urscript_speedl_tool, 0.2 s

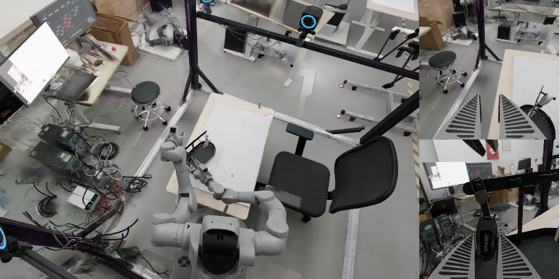R -120 1413 665, -61 24 76, 80 15 59, 42. L -179 1230 782, 8 64 76, 99 0 -11, 35. Camera 1500, 2 86 51, 100 -2 0

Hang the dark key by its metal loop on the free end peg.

speedl(in_tool([-0.015, 0.001, 0.004, 0.00, 0.00, 0.00]), a=5) # right
rq_move(189) # right
speedl(in_tool([0.000, 0.000, 0.000, 0.00, 0.00, 0.00]), a=5) # left
rq_move(178) # left
